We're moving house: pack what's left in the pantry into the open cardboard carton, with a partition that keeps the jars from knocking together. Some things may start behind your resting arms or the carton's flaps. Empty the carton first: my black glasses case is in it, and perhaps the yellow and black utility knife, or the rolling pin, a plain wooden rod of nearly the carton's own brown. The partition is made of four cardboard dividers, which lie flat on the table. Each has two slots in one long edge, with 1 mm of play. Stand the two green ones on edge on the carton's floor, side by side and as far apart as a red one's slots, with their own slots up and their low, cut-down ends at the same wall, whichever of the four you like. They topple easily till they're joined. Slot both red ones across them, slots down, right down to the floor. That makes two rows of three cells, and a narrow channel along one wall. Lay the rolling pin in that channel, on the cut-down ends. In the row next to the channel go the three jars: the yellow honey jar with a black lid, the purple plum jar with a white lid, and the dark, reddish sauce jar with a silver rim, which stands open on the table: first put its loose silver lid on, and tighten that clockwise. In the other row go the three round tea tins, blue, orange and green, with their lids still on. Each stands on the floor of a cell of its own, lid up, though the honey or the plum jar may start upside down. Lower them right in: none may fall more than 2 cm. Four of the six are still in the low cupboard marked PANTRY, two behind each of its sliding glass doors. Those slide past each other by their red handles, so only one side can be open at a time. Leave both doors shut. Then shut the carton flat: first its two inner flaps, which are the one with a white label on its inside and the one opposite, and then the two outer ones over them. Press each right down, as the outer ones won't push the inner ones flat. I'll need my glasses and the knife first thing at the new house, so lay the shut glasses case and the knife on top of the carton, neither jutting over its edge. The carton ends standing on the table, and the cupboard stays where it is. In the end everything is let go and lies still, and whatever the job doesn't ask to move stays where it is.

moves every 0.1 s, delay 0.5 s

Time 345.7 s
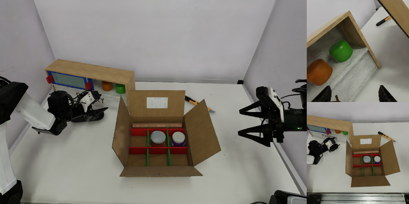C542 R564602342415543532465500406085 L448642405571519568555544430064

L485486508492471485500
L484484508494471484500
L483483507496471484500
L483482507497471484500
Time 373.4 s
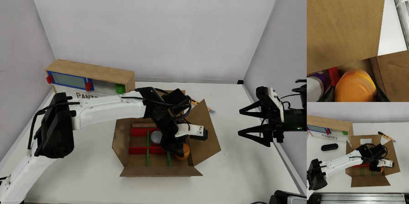C542 R564602342415543532465500406085 L529644344549586488477500403052

L504512502
L503512502
L503512501
L501515500
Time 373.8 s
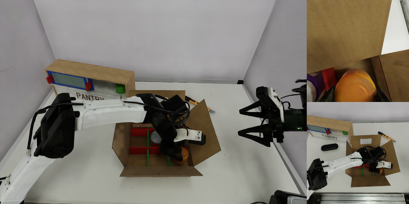C542 R564602342415543532465500406085 L529650343549586488477499403052

L501513500
L501513500
L500514500
L499516500
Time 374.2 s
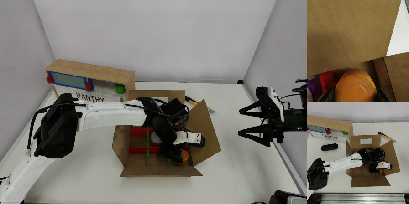C542 R564602342415543532465500406085 L529653344550586489477501403052

L499515500
L499512500
L500509500
L500508500
